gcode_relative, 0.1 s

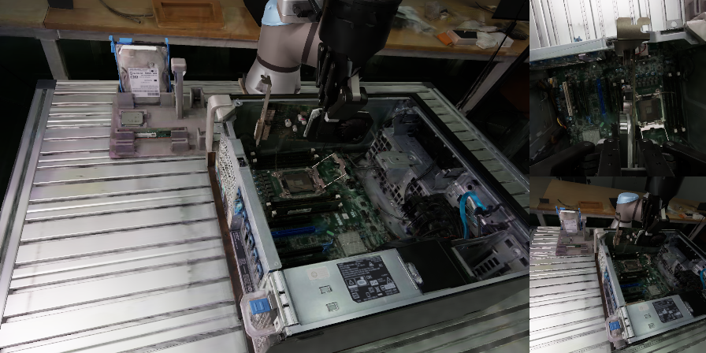R 402 -84 250, 1 7 -100, -99 14 0, 15. Camera 714 -310 513, -61 31 -73, 26 95 18

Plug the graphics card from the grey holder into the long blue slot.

G91 G1 X1.0 Y0.6 Z-0.1 A-0.2 B0.1 C0.2 S0.0
